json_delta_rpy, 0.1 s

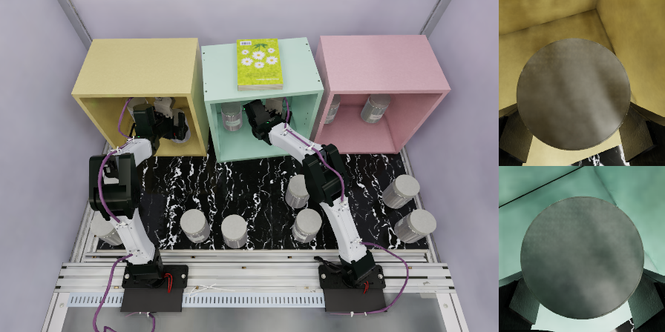R 546 -84 78, 76 -35 -55, -37 -93 7, 81. L 529 288 96, 83 -32 -46, -35 -94 3, 80. Camera -144 4 974, 49 1 -87, 0 -100 -1

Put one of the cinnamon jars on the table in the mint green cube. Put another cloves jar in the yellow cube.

{"right": {"grip": 0.57}, "left": {"grip": 0.57}}
